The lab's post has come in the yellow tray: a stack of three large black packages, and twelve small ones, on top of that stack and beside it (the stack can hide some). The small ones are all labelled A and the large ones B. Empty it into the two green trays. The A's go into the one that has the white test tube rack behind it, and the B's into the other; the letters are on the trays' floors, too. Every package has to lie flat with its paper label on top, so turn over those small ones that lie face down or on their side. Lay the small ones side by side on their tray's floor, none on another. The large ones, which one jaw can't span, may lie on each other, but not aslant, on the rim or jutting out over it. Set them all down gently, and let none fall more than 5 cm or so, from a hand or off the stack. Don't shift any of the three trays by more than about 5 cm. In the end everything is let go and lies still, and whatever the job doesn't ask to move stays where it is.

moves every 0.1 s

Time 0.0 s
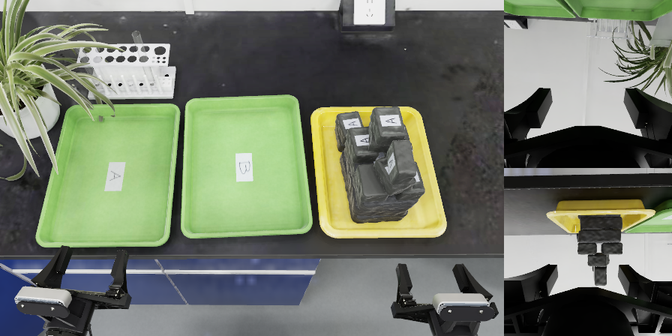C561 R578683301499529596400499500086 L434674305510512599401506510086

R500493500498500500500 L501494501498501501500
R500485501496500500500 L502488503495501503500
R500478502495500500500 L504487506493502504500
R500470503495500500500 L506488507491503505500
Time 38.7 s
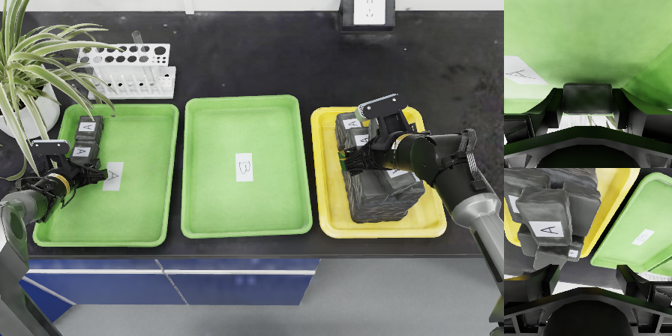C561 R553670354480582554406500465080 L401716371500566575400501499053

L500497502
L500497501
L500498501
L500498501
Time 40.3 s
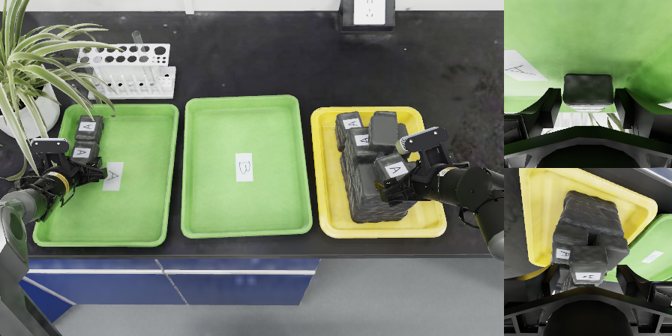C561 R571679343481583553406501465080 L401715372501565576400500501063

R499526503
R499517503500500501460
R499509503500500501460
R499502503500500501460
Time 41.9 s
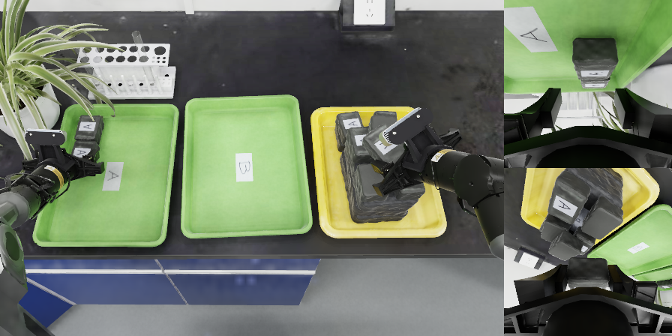C561 R561662346476576560420519443053 L404703371502562578400497506063

R482477507512488493490 L526480494505511504500
R481477509513488493490 L531480494506513504500
R482478508512489494490 L529482494506513505500
R480478509513489494490 L532482494507514506523
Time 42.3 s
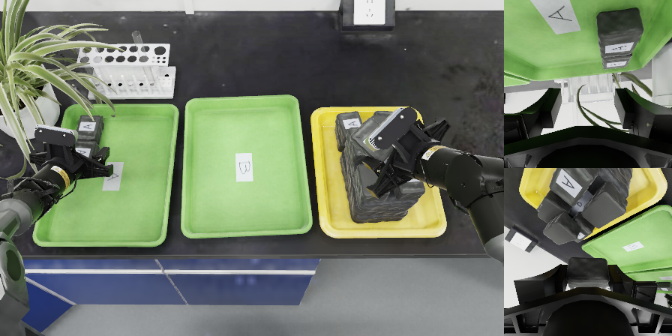C561 R557659347473573563429529436053 L412696369509558581402493517063

R478477509514488493490 L534483493508514506523
R481479509513489494490 L529487494507512505512
R479479509513488494490 L530486495508512505500
R477480510513487493490 L533484494509513505500
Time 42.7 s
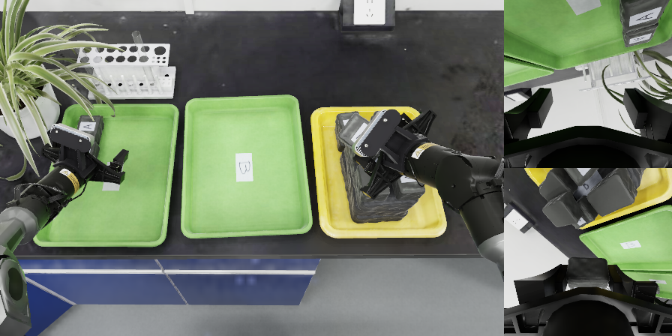C561 R551656348470569566443542430053 L423689366519551584407482532084

R479482510512490495490 L527488496508511503500
R476485511512489495490 L530487496509512503500
R473487513512488494490 L533487495509513504500
R478488512510490495490 L528490496508511503500
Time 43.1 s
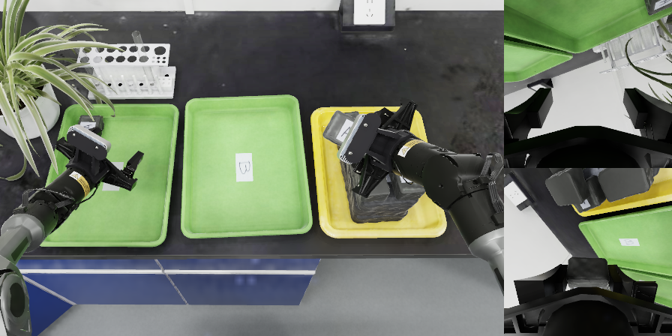C561 R544654350466566567457553427053 L434684364529544585415472544084

R475489513511489494490 L530489497509511503500
R471490515512488493490 L534489497510512503500
R475490513510490495490 L527491498508510502500
R473491515511489494490 L530491498509511503500
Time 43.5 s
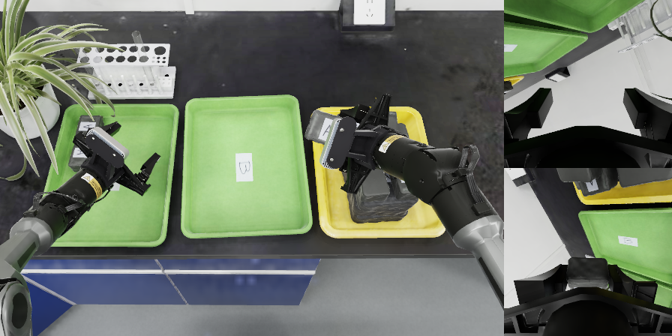C561 R537655352462564567472561426053 L443680363539538584423463552084

R471492517512488493490 L534490498511513503500
R476491515511491495490 L527493499509510502500
R473493517511490494490 L530492500510511502500
R468495519512488493490 L534492501511512502500
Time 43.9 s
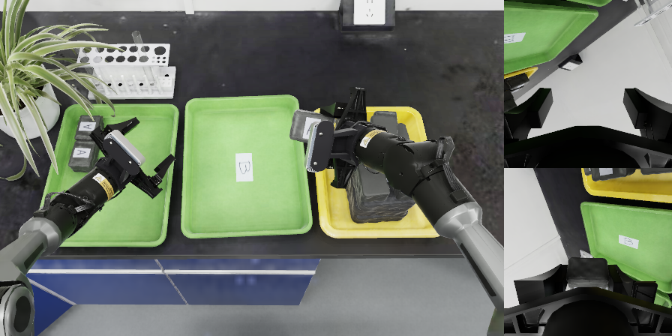C561 R530657356459563566488568427053 L454676362549531582434452557085

R474493517511491495490 L527495501509509501500
R472496518512490494490 L529496504510510501500
R468498521513489493490 L532495506511511501500
R474494518512491495490 L526496506509508500500
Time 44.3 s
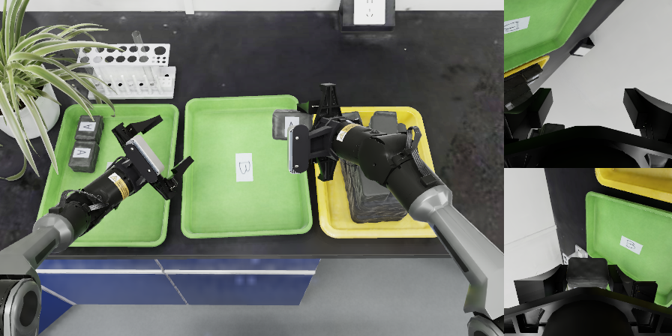C561 R521662361457563565506573432053 L464674361558525577445442560085

R473496519512491495490 L528495508511509501500
R470498521512490494490 L533495511514510501500
R475493518511493496490 L526496510511508500500
R475495517511493496490 L527497510512507500500
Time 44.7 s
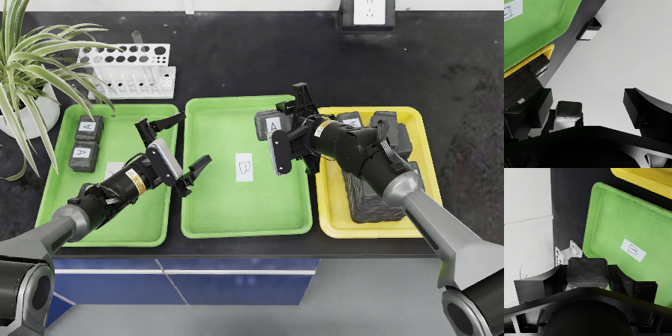C561 R514668366456564563520576437053 L474673362566519573455433559085

R477495516511493497490 L526498511512507499500
R477493517512492496490 L527498512513507499500
R479492515511493497490 L523498511511505499500
R481489513510495499490 L518498510510503498500
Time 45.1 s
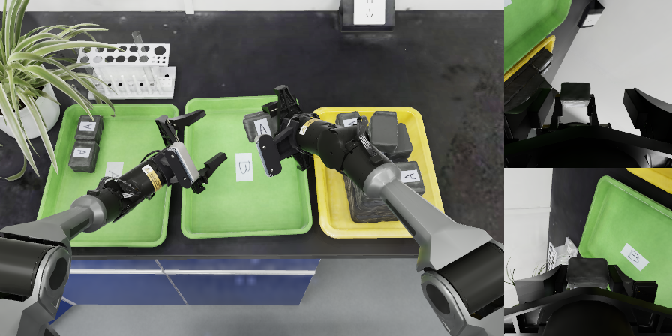C561 R509674371455564562531576444053 L482674364572513568463425554085

R484486511510497500490 L514498509508502498500
R486483509509497501490 L511498508507502497500
R487481508509498501490 L509497507506502497500
R489480507509498501490 L508496507506501496500
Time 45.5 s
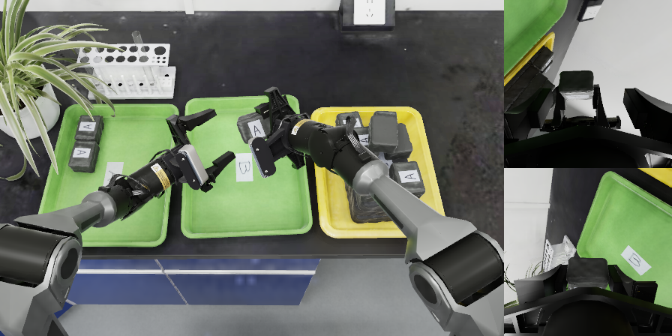C561 R506677373455564562536577447053 L486676366574510566466421551085

R489479507508498502490 L507496507505501496500
R489479507508498502490 L507495507505501496500
R490479507508498502490 L506495506505501496500
R491477505508499503490 L504495505504500496500
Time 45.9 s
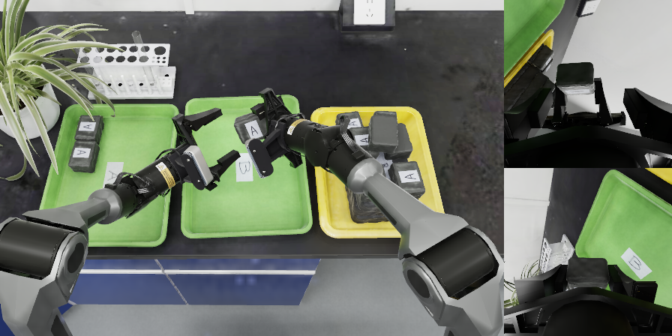C561 R505679374455565562539576449053 L489676366576508565468419549085

R492475503507500503490 L501495504503499496500
R493473503507500504490 L500494505502499496500
R494472502507500505490 L499494505502499496500
R495473503507500504490 L499494504501499496500
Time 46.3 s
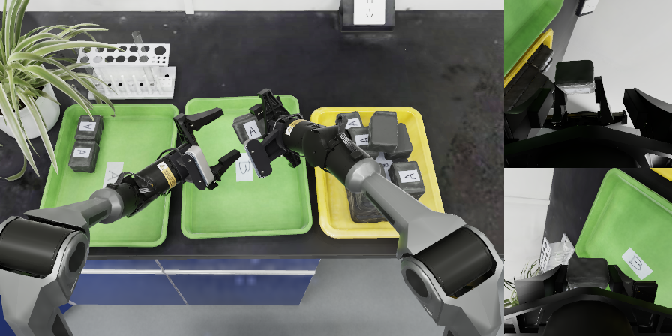C561 R504679374455564562539577450053 L489676366576508565468418548085

R495473503507500504490 L499495504501499496500
R496476502506501504490 L499496503501499496500
R497480500504500503490 L499496503501499497500
R498486500503500502490 L499498501
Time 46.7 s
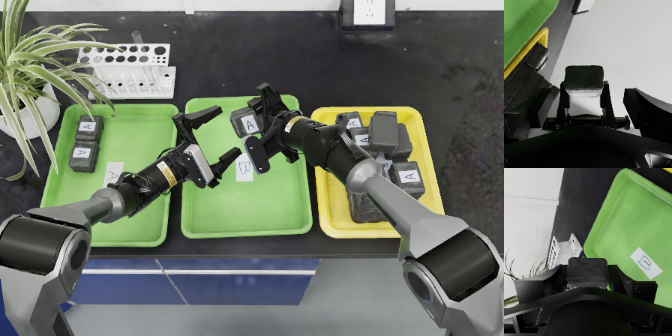C561 R503674375453560565537580453053 L489675367575505565464419547085

R500493500 L500498501
R500498500
hold
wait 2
L507501504501503499500
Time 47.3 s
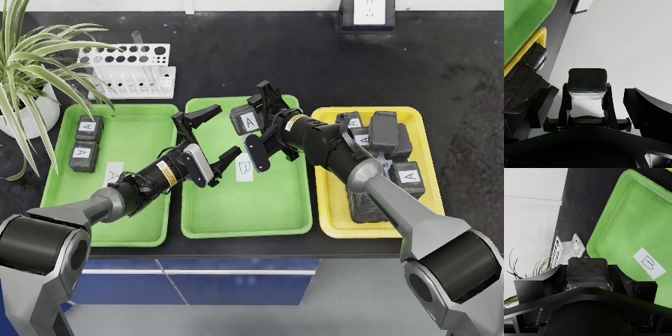C561 R503673375453559566537581454053 L489674368575504566464419547085

L513502508502505498500
L516502509502506498500
L512501504501505498500
L510500503500503499500
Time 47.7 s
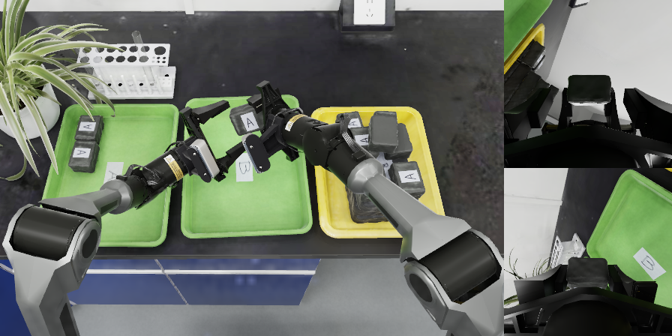C561 R503673375453559566537581454053 L493675371578502563465419546085

L509499503
L509498504
L508499505
L506500505
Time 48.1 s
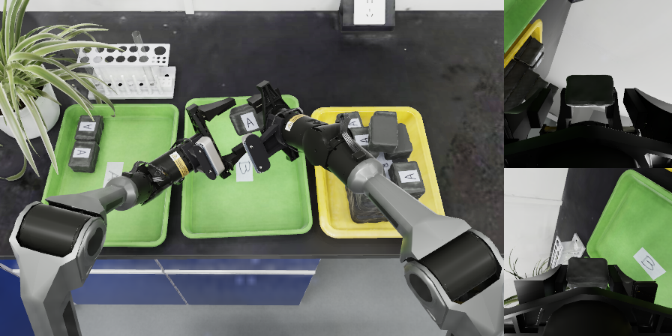C561 R503673375453559566537581454053 L496675372579500561465418546085

L506501505
L505501505
L503500504499499500460
L501500503499499500460
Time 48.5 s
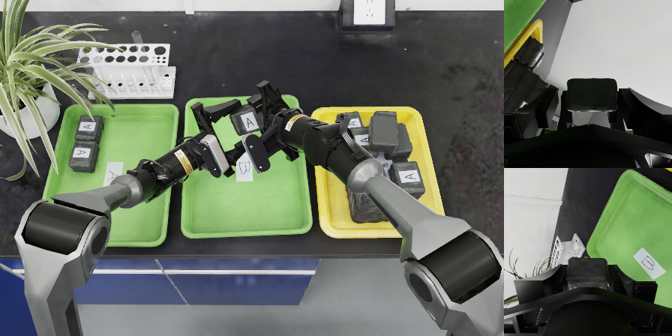C561 R503673375453559565537581454053 L498675373579500561465418546062

L499499502499499500460
L500501501498499500460
L500501500498499500460
L500501500498500500460
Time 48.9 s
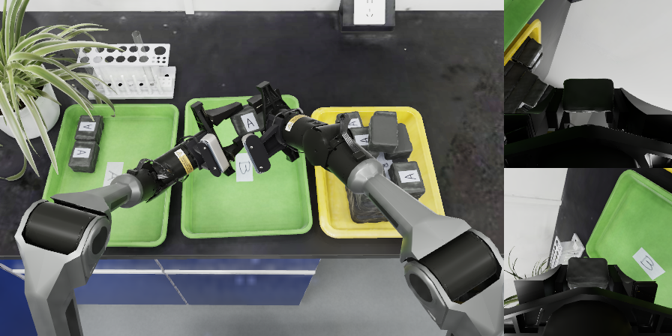C561 R503673375453559565537581454053 L498675374579500561465418546053

hold
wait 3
R500499500500500500520
R500499500500500500520
R500499500500500500517
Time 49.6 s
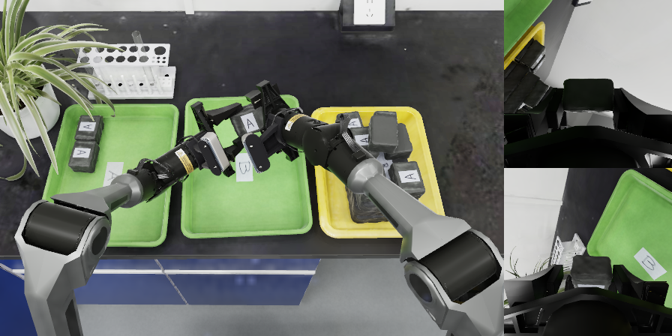C561 R503673375453559566537581454071 L498676374578503562464420549053

L500497499
R505497493 L494496494503500500490
R510492487 L487498489
R516489483496503501500 L479507489495498500490
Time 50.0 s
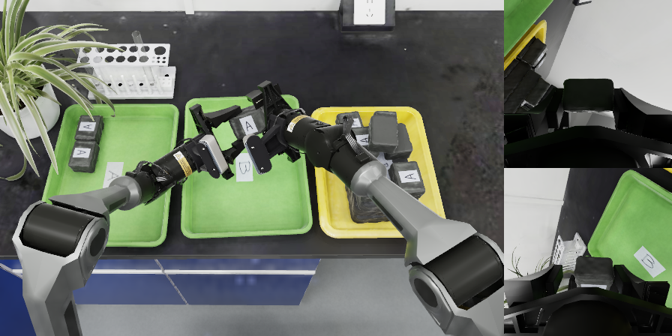C561 R504671373452558566536581454072 L496676372579503562464421549053

R522488483494505503500 L472517491488496501490
R524494490491510506500 L470525494482493500490
R526502497488513508500 L470528496479492500490
R526511502485515509500 L471526497479491499490
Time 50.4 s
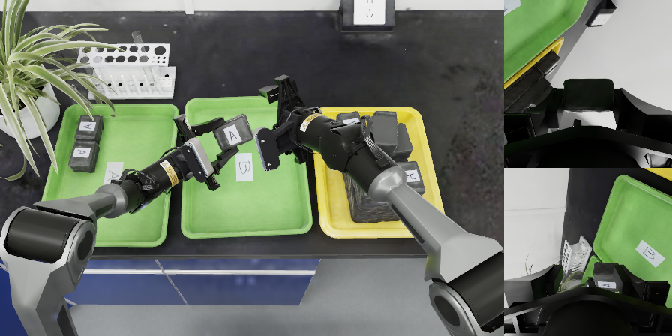C561 R508664370453557568525582448072 L489683370575514565461430560053

R526516503484515508500 L471525497480490499490
R526516504484516508500 L471526497480489499490
R525514504484517509500 L470526496480489499490
R525512505485517509509 L469525496480488498490
